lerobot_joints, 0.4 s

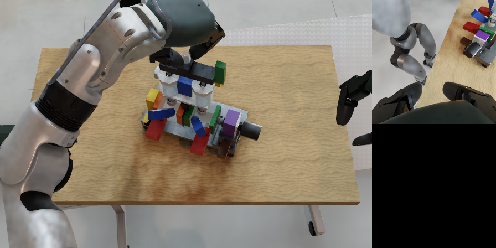R joints -72 -95 72 3 37 0 32, 278 -219 249, -34 59 -73, 92 36 -13, 29, tips -27 59 124, -24 94 121, -53 37 50. L joints -87 39 -45 21 21 -13 -41, 361 21 317, 3 -2 -100, 43 -90 3, 11, tips 16 72 117, 19 91 115, 49 35 47. Camera 1 3 803, 46 3 -89, 1 -100 -3
{"right_j1.pos": -71.9, "right_j2.pos": -95.0, "right_j3.pos": 72.0, "right_j4.pos": 3.4, "right_j5.pos": 37.1, "right_j6.pos": 0.3, "right_j7.pos": 32.2, "right_grip.pos": 30, "right_thumb_x.pos": -26.5, "right_thumb_y.pos": 58.7, "right_thumb_z.pos": 124.1, "right_index_x.pos": -24.2, "right_index_y.pos": 94.3, "right_index_z.pos": 120.9, "right_middle_x.pos": -52.5, "right_middle_y.pos": 37.0, "right_middle_z.pos": 50.2, "left_j1.pos": -87.4, "left_j2.pos": 38.8, "left_j3.pos": -44.5, "left_j4.pos": 21.2, "left_j5.pos": 20.7, "left_j6.pos": -13.5, "left_j7.pos": -41.2, "left_grip.pos": 12, "left_thumb_x.pos": 15.7, "left_thumb_y.pos": 71.9, "left_thumb_z.pos": 116.5, "left_index_x.pos": 18.9, "left_index_y.pos": 91.1, "left_index_z.pos": 114.6, "left_middle_x.pos": 49.1, "left_middle_y.pos": 34.7, "left_middle_z.pos": 46.5}

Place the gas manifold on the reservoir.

{"right_j1.pos": -71.9, "right_j2.pos": -95.0, "right_j3.pos": 72.0, "right_j4.pos": 3.4, "right_j5.pos": 37.1, "right_j6.pos": 0.3, "right_j7.pos": 32.2, "right_grip.pos": 37, "right_thumb_x.pos": -26.4, "right_thumb_y.pos": 59.5, "right_thumb_z.pos": 123.9, "right_index_x.pos": -23.9, "right_index_y.pos": 93.6, "right_index_z.pos": 120.7, "right_middle_x.pos": -52.5, "right_middle_y.pos": 37.0, "right_middle_z.pos": 50.2, "left_j1.pos": -87.0, "left_j2.pos": 38.9, "left_j3.pos": -45.0, "left_j4.pos": 21.0, "left_j5.pos": 20.9, "left_j6.pos": -13.7, "left_j7.pos": -41.0, "left_grip.pos": 0, "left_thumb_x.pos": 15.7, "left_thumb_y.pos": 71.9, "left_thumb_z.pos": 116.5, "left_index_x.pos": 18.9, "left_index_y.pos": 91.2, "left_index_z.pos": 114.6, "left_middle_x.pos": 49.1, "left_middle_y.pos": 34.7, "left_middle_z.pos": 46.4}
